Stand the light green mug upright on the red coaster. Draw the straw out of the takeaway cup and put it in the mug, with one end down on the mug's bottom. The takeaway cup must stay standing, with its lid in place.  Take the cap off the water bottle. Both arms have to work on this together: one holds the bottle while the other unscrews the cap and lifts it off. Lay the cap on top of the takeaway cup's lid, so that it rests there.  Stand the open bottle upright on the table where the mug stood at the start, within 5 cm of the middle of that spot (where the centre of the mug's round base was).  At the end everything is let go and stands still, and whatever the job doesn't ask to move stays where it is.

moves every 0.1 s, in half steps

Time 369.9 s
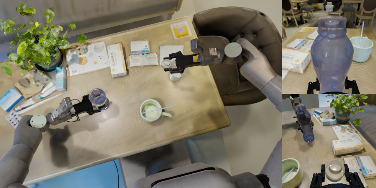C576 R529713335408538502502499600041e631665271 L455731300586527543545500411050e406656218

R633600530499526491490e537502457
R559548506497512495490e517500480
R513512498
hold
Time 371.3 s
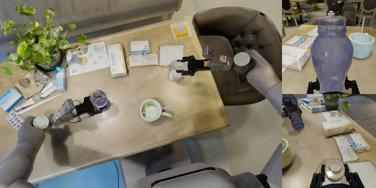C576 R542728338409540510511500599041e633668267 L455736299586527543545500411051e407659220

R499506496500498500519 L500502500498500499521
R499506496498498499516 L500500500500500500518
R499506497
R499504497
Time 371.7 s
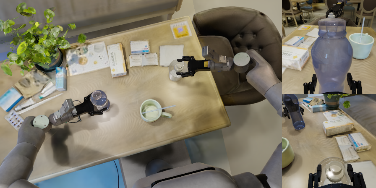C576 R542729338409540510511500599058e632668267 L455736299586527543545500411069e407659220

hold
hold
R507494498 L489500494
R513490498 L478500489
R519486500 L470500488
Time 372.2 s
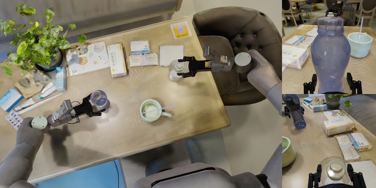C576 R543728337409541509510501600058e633667267 L453736298586527542544499410069e407660219

R519486500 L470500488
R518486502 L472498489
R516488501 L476498490
R515488500 L477498493
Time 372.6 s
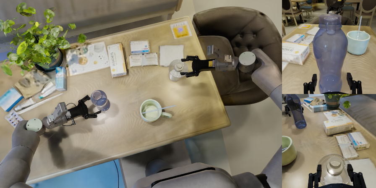C576 R546726337409541509510501599058e635665266 L449736296586527542544499410069e407660217

R508492501 L485498495
R506488500 L485492495
R509480499 L483482493
R512476502 L479476493
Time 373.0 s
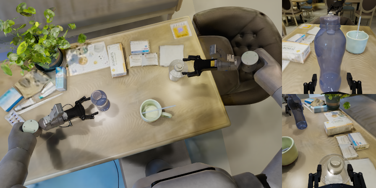C576 R548723337409541509510501599058e636664265 L446734294586527543544499410069e406659216

R512474502 L479476493
R510474501 L479476493
R510476501 L481476494
R506484502 L488484498
